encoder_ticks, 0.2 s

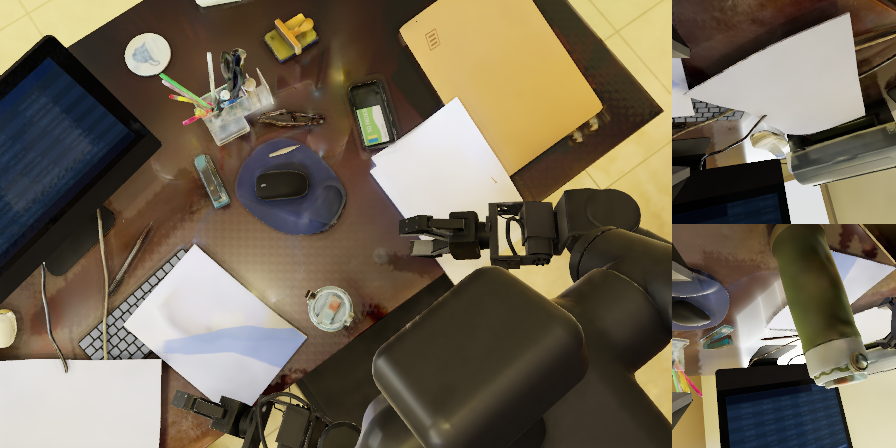R joints 56 -33 -10 -137 56 -33 11, 205 -109 186, 56 76 -33, 40 10 91, 80. L joints 52 1 -10 -127 80 -48 8, 201 365 104, 70 62 -35, 43 3 90, 77. Camera 168 66 1073, 14 -10 -98, -59 -81 0
2683,1673,1932,492,2681,1674,2176,80,2644,2058,1932,607,2960,1504,2139,77

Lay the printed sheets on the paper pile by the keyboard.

2670,1664,1956,471,2767,1655,2168,72,2631,2061,1921,595,3062,1441,2102,74
